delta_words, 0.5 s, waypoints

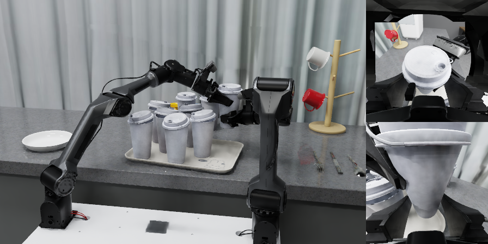R 169 382 1287, -65 24 72, 75 1 67, 65. L 154 317 1292, 89 45 -6, -6 0 -100, 76. Camera 513, 0 30 95, 100 0 0

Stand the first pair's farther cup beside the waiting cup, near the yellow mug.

R right 4 up 2 near 4 cw 1 open 25 L down 1 tipaway 0 close 3
